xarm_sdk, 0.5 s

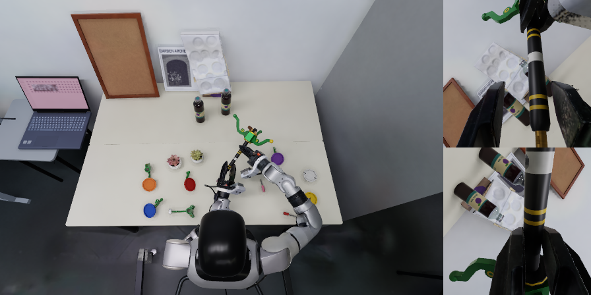R 396 -63 215, 73 64 -23, -23 55 80, 15. L 333 -15 175, 94 -23 27, 4 -69 -73, 39. Camera -9 14 1030, 44 1 -90, 3 -100 1
right.set_servo_cartesian([396.0, -62.6, 214.7, 105.9, 33.4, 140.2])
right.set_gripper_position(151)
left.set_servo_cartesian([332.9, -14.6, 175.3, -69.6, -39.3, -116.8])
left.set_gripper_position(404)

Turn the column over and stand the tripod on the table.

right.set_servo_cartesian([397.5, -62.6, 220.0, 104.5, 32.4, 139.2])
right.set_gripper_position(0)
left.set_servo_cartesian([304.3, 38.4, 140.8, -76.5, -41.0, -113.6])
left.set_gripper_position(415)
